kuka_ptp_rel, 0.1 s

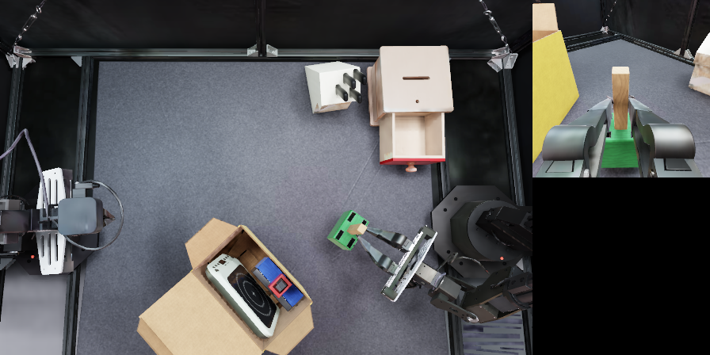R joints 53 -4 68 -88 82 -23, -8 -194 146, 56 80 -19, 82 -58 -4, 15. L joints 1 -48 41 2 71 -4, 17 267 228, 4 -45 -89, 99 10 -1, 0. Camera -3 -1 857, 14 0 -99, 0 -100 0

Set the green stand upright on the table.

R: PTP_REL {A1 0.05, A2 1.20, A3 0.07, A4 -0.09, A5 0.09, A6 1.16}
R: GRIP(0.0)
